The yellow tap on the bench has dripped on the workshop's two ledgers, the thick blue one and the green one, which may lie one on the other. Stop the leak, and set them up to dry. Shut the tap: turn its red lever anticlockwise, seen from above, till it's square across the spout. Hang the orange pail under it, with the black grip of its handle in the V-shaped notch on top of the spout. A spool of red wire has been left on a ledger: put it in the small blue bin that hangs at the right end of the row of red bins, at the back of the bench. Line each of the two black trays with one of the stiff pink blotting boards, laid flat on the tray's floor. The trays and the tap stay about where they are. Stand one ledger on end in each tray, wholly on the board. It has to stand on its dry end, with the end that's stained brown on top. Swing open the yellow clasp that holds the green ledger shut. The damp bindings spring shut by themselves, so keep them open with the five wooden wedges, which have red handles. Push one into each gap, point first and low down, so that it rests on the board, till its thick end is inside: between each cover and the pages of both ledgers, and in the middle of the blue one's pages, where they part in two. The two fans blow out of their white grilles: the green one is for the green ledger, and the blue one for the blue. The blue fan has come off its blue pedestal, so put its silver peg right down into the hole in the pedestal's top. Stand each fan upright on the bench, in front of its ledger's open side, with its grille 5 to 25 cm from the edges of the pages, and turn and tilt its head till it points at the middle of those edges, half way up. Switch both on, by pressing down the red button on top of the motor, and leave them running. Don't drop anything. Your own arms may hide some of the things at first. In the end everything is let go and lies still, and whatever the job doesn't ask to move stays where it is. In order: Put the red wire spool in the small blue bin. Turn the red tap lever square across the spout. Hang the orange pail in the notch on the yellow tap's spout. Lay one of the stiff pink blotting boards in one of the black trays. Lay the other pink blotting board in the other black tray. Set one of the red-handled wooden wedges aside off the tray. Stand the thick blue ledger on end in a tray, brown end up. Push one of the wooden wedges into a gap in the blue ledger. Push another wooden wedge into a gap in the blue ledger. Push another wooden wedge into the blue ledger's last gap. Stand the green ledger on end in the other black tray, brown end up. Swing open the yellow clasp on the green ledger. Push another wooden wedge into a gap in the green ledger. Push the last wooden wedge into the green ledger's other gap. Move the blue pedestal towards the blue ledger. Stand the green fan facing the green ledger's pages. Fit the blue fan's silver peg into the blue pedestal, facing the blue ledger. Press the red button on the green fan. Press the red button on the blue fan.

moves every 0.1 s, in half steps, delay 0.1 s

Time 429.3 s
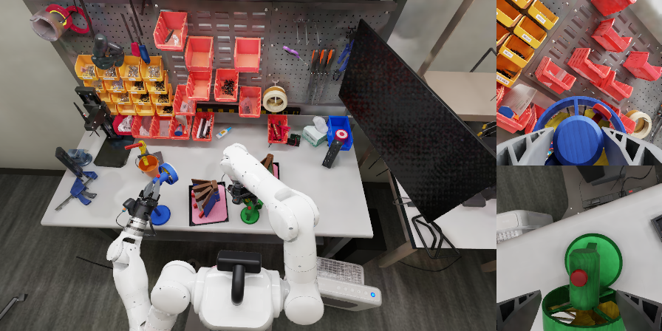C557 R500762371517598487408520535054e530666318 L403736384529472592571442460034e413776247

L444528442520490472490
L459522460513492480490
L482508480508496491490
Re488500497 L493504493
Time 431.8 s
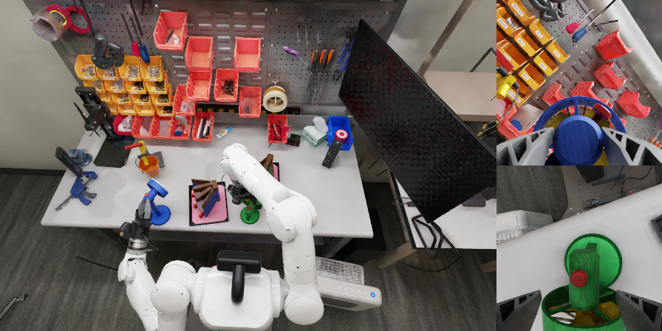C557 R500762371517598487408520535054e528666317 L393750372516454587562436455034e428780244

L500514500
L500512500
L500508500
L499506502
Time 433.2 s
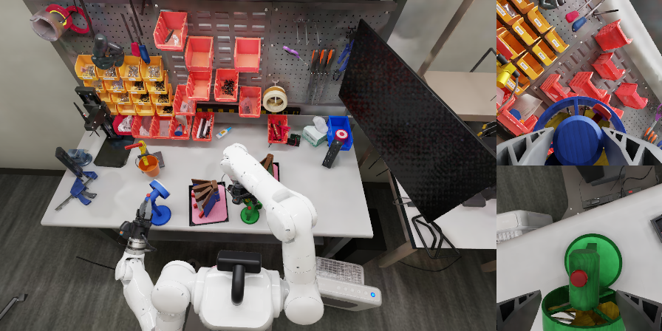C557 R500762371517598487408520535054e528666317 L394752373523457587560436453034e423778244

L499502502486520515490
L498502499486520515490
L499502502486522515490
L499502502486522515490
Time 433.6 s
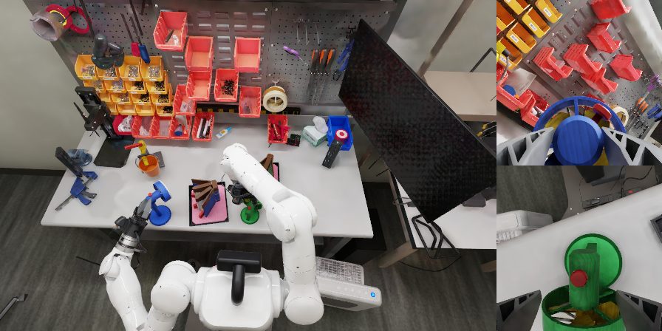C557 R500762371517598487408520535054e528666317 L395752373541469586559437449034e410773245

L499504502487520518490
L500504500487520518490
L500502500488520516490
L499504502489520517490
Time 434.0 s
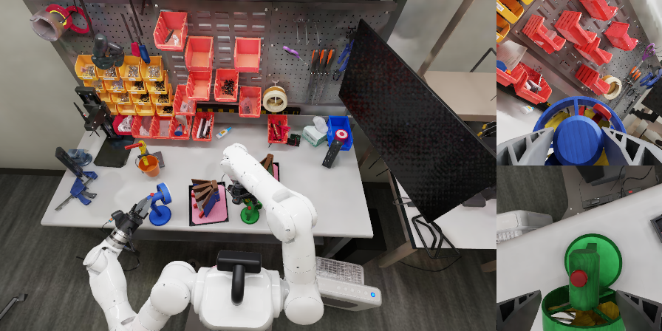C557 R500762371517598487408520535054e528666317 L396752373557481580557439445034e398766248

L500504500488520519490
L497504501488520519490
L497504501491520518490
L499504502493520519490
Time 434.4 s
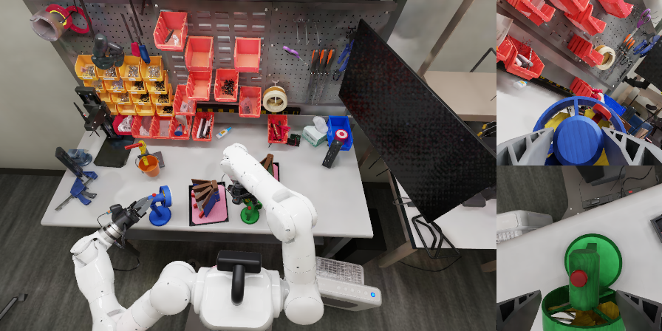C557 R500762371517598487408520535054e528666317 L397752373569493572556442441034e388758253

L497504501494516517490
L497504501493514515490
L496504502497506508490
L495504504
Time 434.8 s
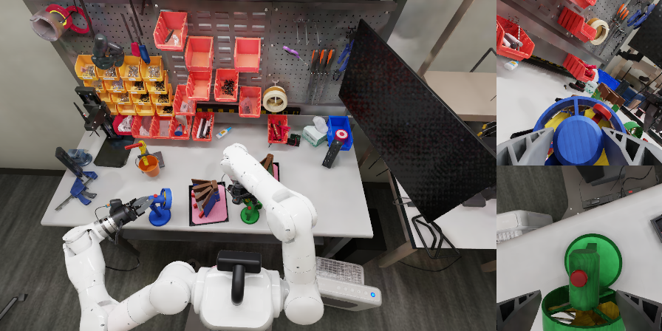C557 R500762371517598487408520535054e528666317 L398752372578504562554445436034e380750259

L496502502e497492498
L496502502
L497504501
L497504501
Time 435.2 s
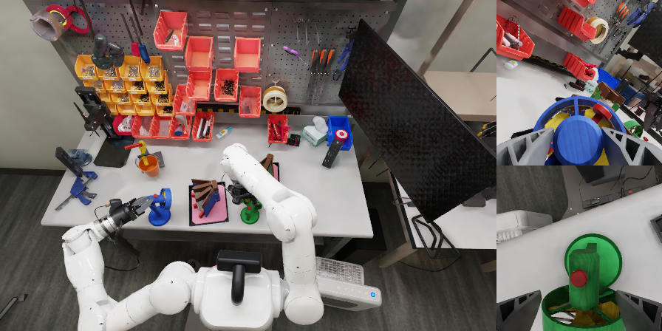C557 R500762371517598487408520535054e528666317 L398752373578504562554445436034e380749259

L497502501
L496502502
R500490496499492502460 L497504501499500502514
R502482489497484505460 L497502501499500502509
R504472486498474511460 L481500488500500500507
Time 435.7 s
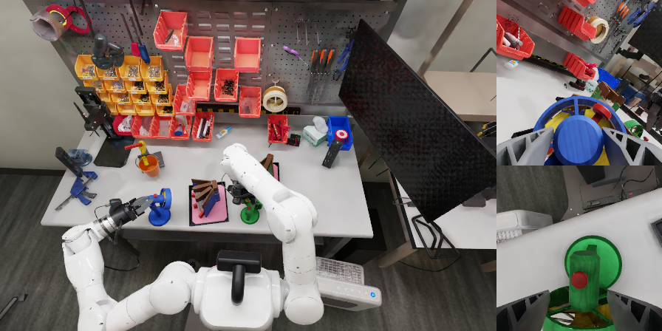C557 R500761371516598487407519531032e529665316 L398753373578505562554445436039e380748259

R505470484497468512478 L471490475
R502482489499464516493 L473464479511498497460
R499496494502460520500 L486434484520496494460e505496484
R501512498505464519500 L497396486533496488472e512510481
